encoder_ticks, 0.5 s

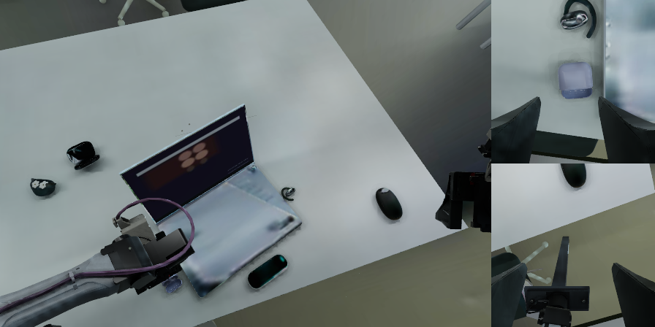R joints -11 85 111 -86 -5 -10, 277 -444 315, 50 -1 -87, 0 -100 1, 87. L joints -54 92 66 -63 -19 -86, 181 187 85, 28 18 -94, 53 -85 0, 59. Camera 64 -19 895, 47 0 -88, 4 -100 1
1923,3015,3312,1064,1991,1935,87,1430,3091,2798,1332,1830,1070,59

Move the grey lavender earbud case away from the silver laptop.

1923,3015,3312,1064,1991,1935,87,1420,3107,2785,1354,1817,1048,59
